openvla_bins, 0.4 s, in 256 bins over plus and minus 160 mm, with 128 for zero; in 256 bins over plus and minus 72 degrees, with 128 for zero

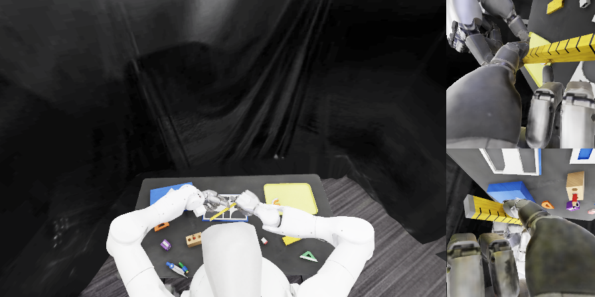R 62 281 1105, -33 23 92, 47 88 -6, 8, tips -39 -88 193, -40 -103 194, -22 -77 99, -3 -78 93, 16 -85 82. L 23 293 1099, 86 51 -2, -7 14 99, 34, tips -50 70 198, -50 113 197, -28 75 100, -8 77 94, 9 86 86. Camera 1231, -3 -66 -75

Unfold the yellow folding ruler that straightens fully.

128 128 128 128 128 128 0 128 128 128 128 128 128 128 128 128 128 128 128 128 128 128 130 129 128 128 128 128 99 128 128 128 128 128 128 128 128 128 128 128 128 128 128 128
